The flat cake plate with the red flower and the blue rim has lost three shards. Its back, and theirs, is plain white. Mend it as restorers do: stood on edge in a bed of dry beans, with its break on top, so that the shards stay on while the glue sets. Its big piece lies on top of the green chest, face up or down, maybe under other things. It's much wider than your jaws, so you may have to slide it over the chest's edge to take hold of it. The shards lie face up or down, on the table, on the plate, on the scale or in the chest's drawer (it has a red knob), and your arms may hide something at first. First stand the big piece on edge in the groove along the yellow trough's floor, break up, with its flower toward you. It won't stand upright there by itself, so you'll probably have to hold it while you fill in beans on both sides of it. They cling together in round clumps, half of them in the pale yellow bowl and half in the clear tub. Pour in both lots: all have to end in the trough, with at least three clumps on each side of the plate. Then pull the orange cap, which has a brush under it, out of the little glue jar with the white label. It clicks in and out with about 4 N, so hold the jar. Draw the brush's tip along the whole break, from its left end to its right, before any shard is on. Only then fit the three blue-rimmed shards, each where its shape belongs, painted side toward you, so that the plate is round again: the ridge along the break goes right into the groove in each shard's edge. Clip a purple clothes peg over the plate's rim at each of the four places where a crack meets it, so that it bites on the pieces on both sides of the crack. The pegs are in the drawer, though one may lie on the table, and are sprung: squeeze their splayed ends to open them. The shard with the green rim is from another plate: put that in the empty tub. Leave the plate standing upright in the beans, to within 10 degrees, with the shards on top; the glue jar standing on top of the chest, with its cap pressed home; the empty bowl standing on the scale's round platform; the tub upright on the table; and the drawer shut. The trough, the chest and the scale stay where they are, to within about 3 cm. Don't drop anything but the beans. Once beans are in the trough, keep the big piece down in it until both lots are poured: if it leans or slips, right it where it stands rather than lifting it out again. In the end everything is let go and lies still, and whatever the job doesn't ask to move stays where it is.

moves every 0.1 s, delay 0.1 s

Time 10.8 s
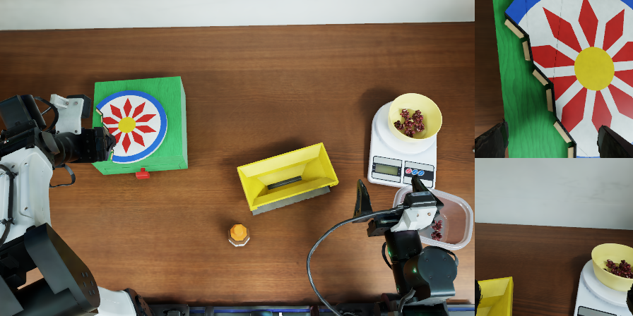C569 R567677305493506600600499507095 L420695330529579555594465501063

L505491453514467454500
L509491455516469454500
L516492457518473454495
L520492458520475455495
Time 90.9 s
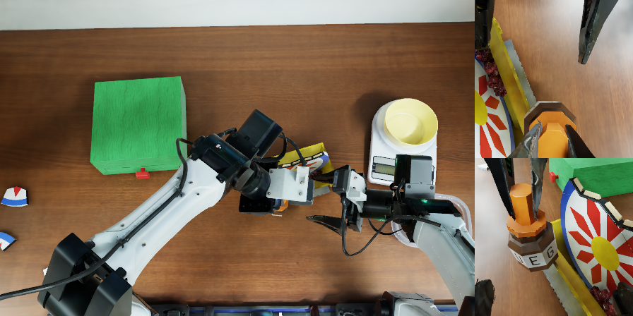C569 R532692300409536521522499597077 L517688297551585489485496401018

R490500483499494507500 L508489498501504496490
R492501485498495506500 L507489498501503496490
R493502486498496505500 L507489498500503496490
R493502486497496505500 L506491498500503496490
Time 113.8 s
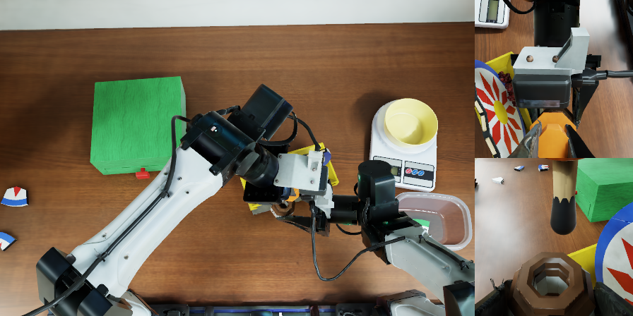C569 R518696298406530516517501598047 L520668297554583489482499402017

L497511499
L497510498
L497510498
L496510498
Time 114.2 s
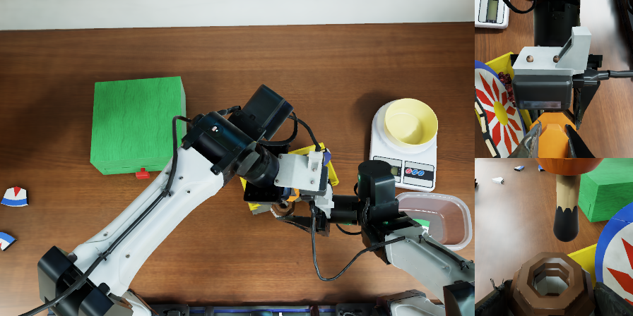C569 R518696298406530516517501598047 L520669297554583488481499402017

L497506499
L499502499
hold
hold
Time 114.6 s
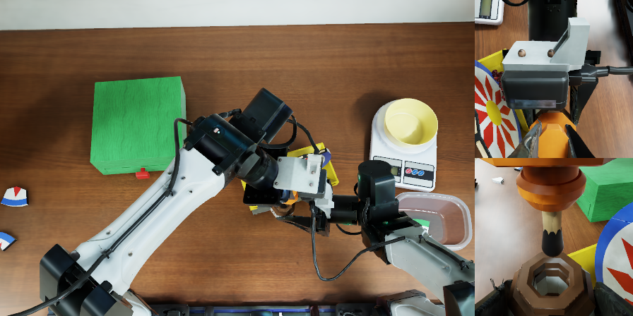C569 R518696298406530516517501598047 L520671296553584487481497402017

hold
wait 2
L499503501
L499508501
L498515500
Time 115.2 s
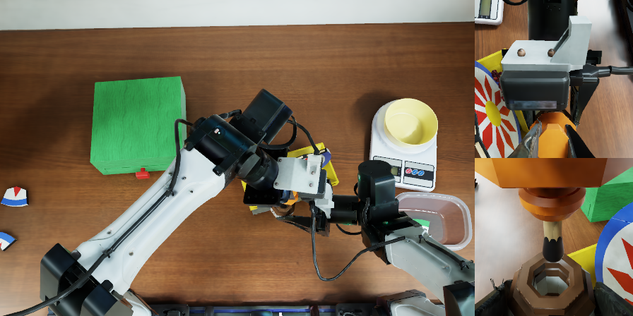C569 R518696298406530516517501598047 L520672296553584487481497402017

L497519500
L497519499
L497516499
L498510500
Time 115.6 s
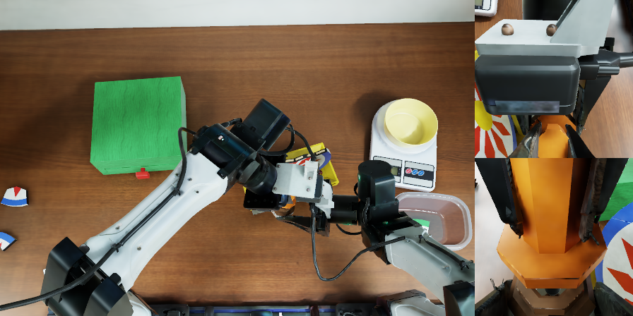C569 R518696298406530516517501598047 L520680296553584486481496402017

L498507500
L498505501
L498503500
L499504499
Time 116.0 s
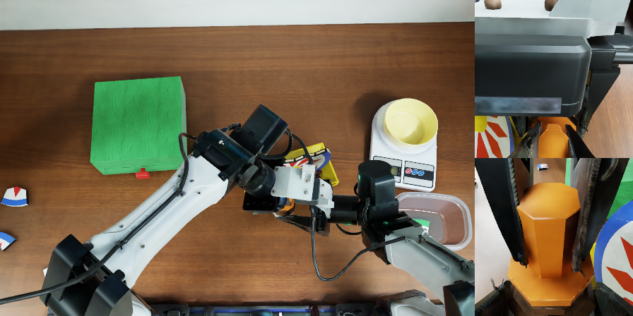C569 R518696298406531517518501598047 L520683297553584487482496402017

L499505500
L498506499
R499498499 L498508499
R499497499 L498509499
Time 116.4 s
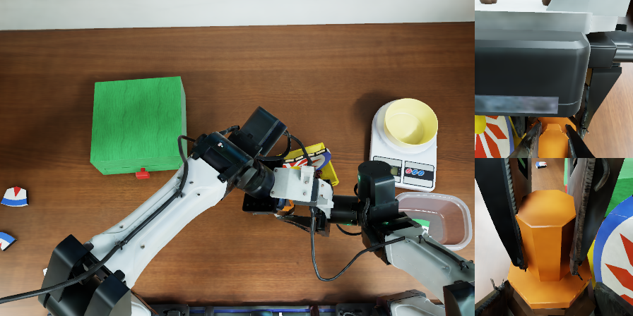C569 R518697298407531517519501598047 L520685297554583487482497402017

R499497499 L498508499
R499498501 L499504500
R499498500 L498504500
R499498501 L498504500
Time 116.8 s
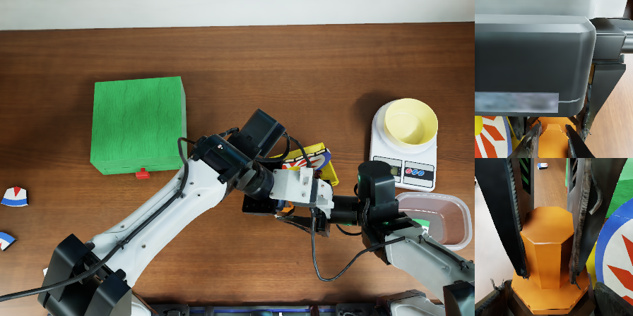C569 R518696298406531517518501598047 L520686296555583487481497402017

R499498501 L498504500
R499498501 L498504500
R500498501 L498504500
R500498501 L498504500
R499498501 L498499500
R499498500 L498495500
R499498501 L499488500
R500498501 L499481501
R500499502 L500468503
R501502504500503498490 L502457505
R503508505499505496490 L499452509504497499490
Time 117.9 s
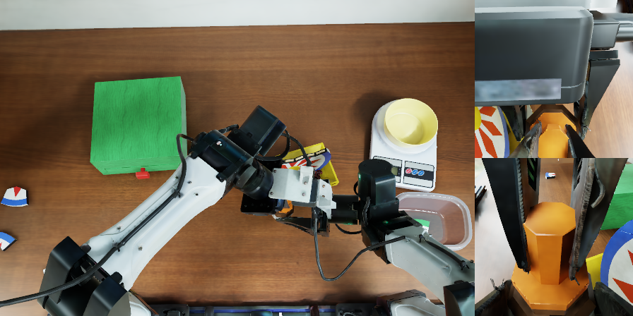C569 R517693297404526512512500599047 L519682295553584485481494402017

R505515504496507494490 L496451511505493497490
R504513501496505496490 L473465521506477497490
R502509498496502498490 L450475530507461496490
R501506497497501499490 L433484534507450496490
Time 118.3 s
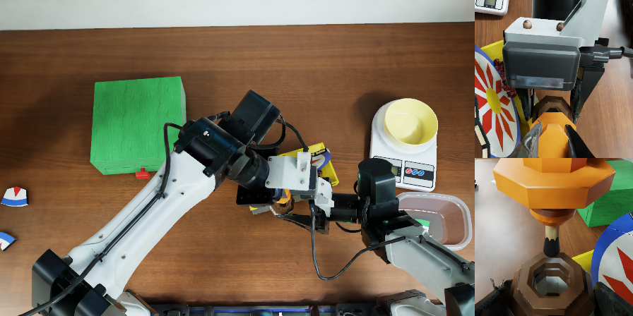C569 R517695299406530517517499598047 L515672299556583494492498400017

R500503497 L429492533504445497490
R500502497 L449498523500458499490
R500500498 L468499515498471500490
R499499498 L492500511497486501490
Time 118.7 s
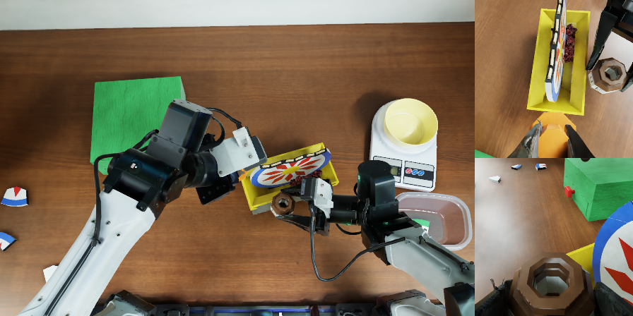C569 R518696299407531518519500598047 L496669308555579525538503407017

R499499498 L504500511498494501490
L516500512498499501490
L523498515499502502490
L524492514501503501490
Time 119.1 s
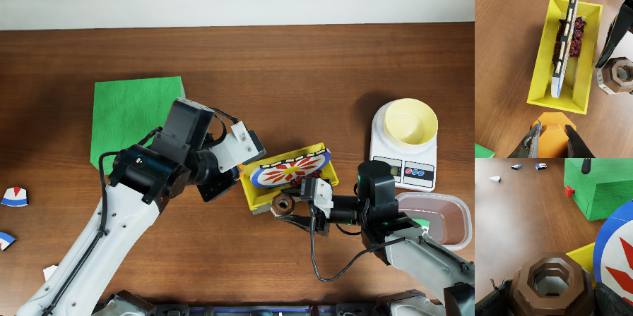C569 R518696298407531517519501598047 L497673310553582523542498409017

L519488513502502500490
L511487510503500500490
L507487508504499500490
L505488506503499500490
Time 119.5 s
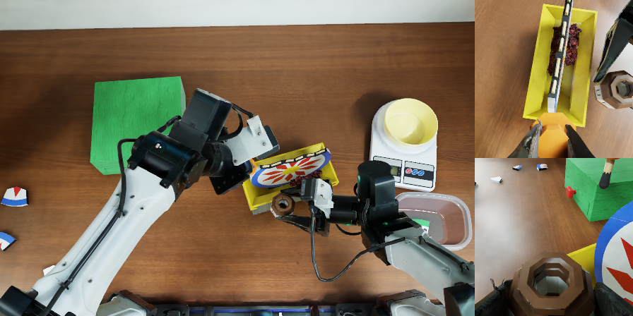C569 R518696298406531517518501598047 L502673312553583520539497408017

L505488507503498500490
L504488507503498500490
L504488507503498500490
L502491505
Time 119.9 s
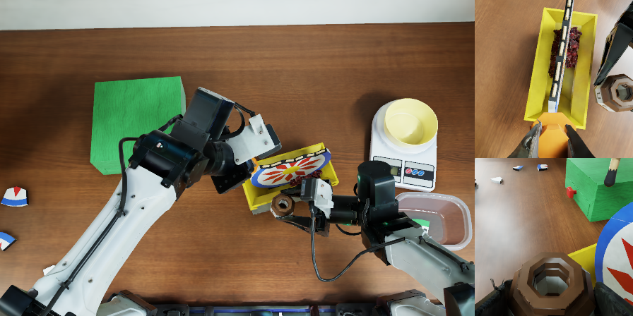C569 R518696298406530517518501598047 L503672312553582521539499408017

L501496503
hold
hold
hold
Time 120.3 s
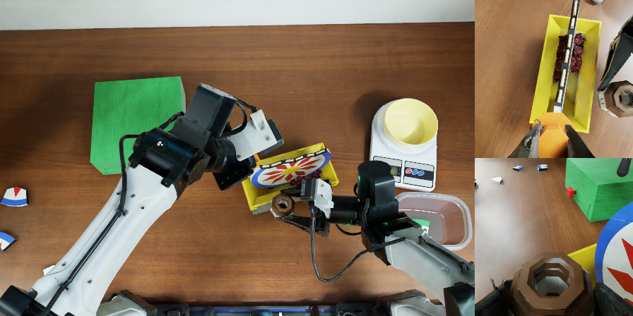C569 R518696298406530517518501598047 L503670314553582524541500409017

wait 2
L503500499500502500490
L506500500
L507501500
L508501501500503500490
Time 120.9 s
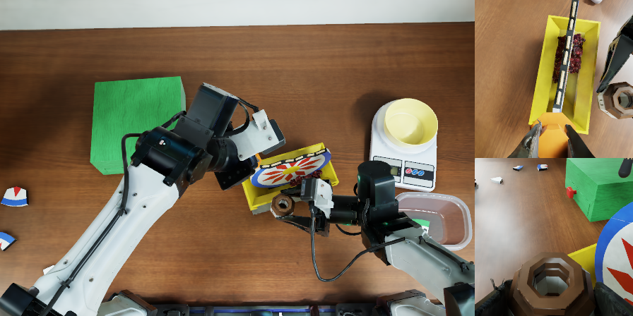C569 R518696298406530517518501598047 L504670313552582523540500408017

L508500502
L508500503
L508500502500502500490
L508500503
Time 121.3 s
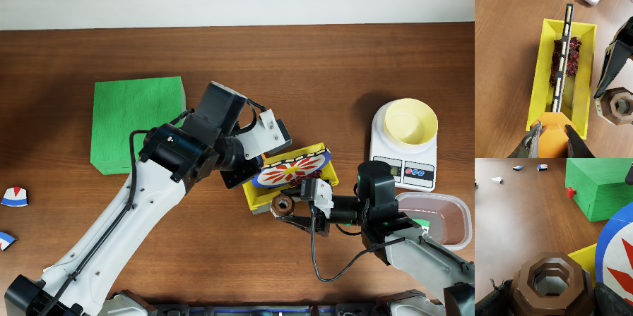C569 R518696298406530517518501598047 L507671314553582521538500407017

L507500503500502500490
L506502502
L507503502499502500490
L505503501
